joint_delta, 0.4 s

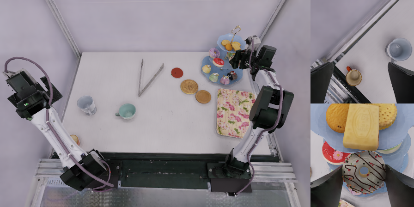R joints -18 111 84 1 -33 -14, 546 -389 178, 88 29 -37, 31 -95 -2, 60. L joints 42 61 78 -56 -4 -3, 198 497 302, 53 57 -63, 73 -69 -1, 86. Camera -178 14 941, 50 3 -86, 3 -100 -2

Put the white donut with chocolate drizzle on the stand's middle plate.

R503517506520501502483
